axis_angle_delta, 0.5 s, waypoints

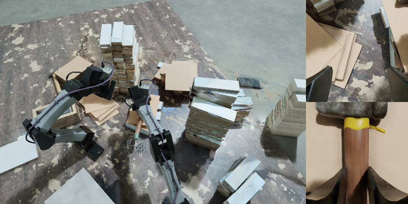R 357 173 103, 63 27 -72, 42 -90 3, 24. L 236 316 266, 74 11 -66, 13 -99 -2, 70. Camera -178 -267 1103, 48 33 -81, 58 -82 1

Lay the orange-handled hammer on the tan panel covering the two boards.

right position: 0.9 1.0 2.7; rotation: 0.87 -0.45 0.22 8.1; gripper: 5.6
left position: 0.0 0.0 0.0; rotation: -0.72 0.06 -0.69 0.5; gripper: 7.0
